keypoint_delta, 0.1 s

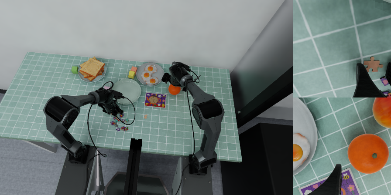R 180 878 543, 12 97 22, 88 0 -48, 99. L -179 963 401, 0 100 0, 93 0 -36, 31. Camera 979, 2 89 46, 100 -2 0

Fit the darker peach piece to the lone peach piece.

R500500500496500502504500498 L498505499496500502504500499
